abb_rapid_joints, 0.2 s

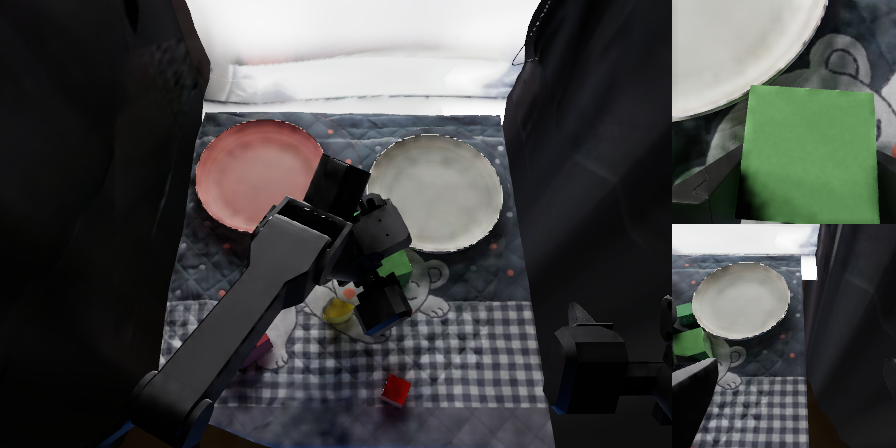R joints 1 70 73 -43 -1 1, 353 -243 281, 76 2 -65, 1 -100 -2, 86. L joints -26 141 117 -37 23 35, 493 -64 38, 22 -54 -81, -92 -39 1, 44. Camera 231 0 702, 44 0 -90, 0 -100 0
T_ROB_R: MoveAbsJ [0.9,69.8,72.7,-43.5,-0.6,0.9], vmax, fine, tool0;
T_ROB_R: g_MoveTo 86.0;
T_ROB_L: MoveAbsJ [-26.2,141.0,116.8,-37.4,22.5,34.9], vmax, fine, tool0;
T_ROB_L: g_MoveTo 44.0;

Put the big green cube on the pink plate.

T_ROB_L: MoveAbsJ [-26.3,141.0,116.7,-37.2,22.5,34.8], vmax, fine, tool0;
T_ROB_L: g_MoveTo 0.0;
